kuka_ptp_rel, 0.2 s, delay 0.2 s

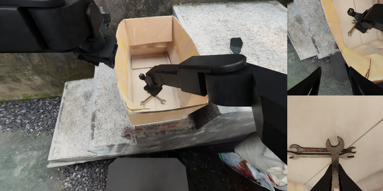R joints -57 -1 109 -34 -82 3 59, 592 -36 -195, -6 -8 -99, 72 -70 1, 10. L joints 84 -38 -94 122 92 73 -68, 509 149 139, 19 -2 -98, -20 -98 -1, 49. Torso joints 13. Base. Camera 218 25 437, 50 0 -86, 0 -100 0

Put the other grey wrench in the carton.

R: PTP_REL {A1 0.00, A2 -0.06, A3 0.00, A4 0.23, A5 0.00, A6 0.12, A7 0.00}
R: GRIP(0.0)
L: GRIP(49.6)
